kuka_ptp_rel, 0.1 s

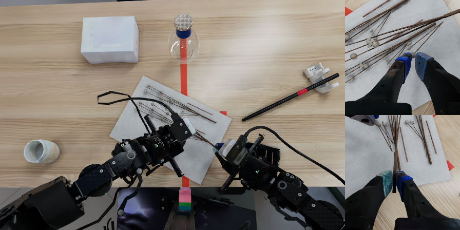R joints -12 50 -45 96 22 6 -1, 188 -84 66, 49 60 -64, 77 -63 0, 3. L joints -16 -34 63 98 -28 -4 39, 216 6 65, 29 -50 -81, -86 -50 0, 6. Camera 146 -4 701, 20 5 -98, -1 -100 -6

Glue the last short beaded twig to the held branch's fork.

R: PTP_REL {A1 0.73, A2 -1.50, A3 -1.10, A4 -1.00, A5 -1.82, A6 0.47, A7 0.22}
R: GRIP(0.0)
L: PTP_REL {A1 2.17, A2 -1.66, A3 -0.26, A4 0.94, A5 0.37, A6 2.10, A7 -1.74}
L: GRIP(0.0)
